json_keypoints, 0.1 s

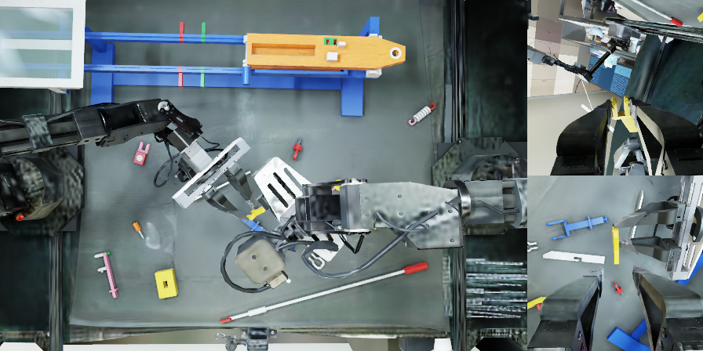R -31 -29 241, -9 37 -92, 75 63 19, 27. L -41 13 171, -73 -65 -21, 68 -67 -29, 17. Camera 10 -13 839, 2 0 -100, 0 -100 0
{"right": {"points": [-20.3, -74.4, 351.7, -48.3, -44.3, 236.6, -13.0, -14.6, 245.4]}, "left": {"points": [47.1, 90.4, 196.9, -28.4, 0.6, 165.8, -53.2, 25.2, 176.5]}}

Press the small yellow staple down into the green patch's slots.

{"right": {"points": [-20.4, -74.0, 351.8, -48.1, -43.4, 236.8, -13.5, -14.4, 245.4]}, "left": {"points": [47.1, 90.4, 197.0, -34.0, 6.1, 168.3, -47.6, 19.6, 174.2]}}
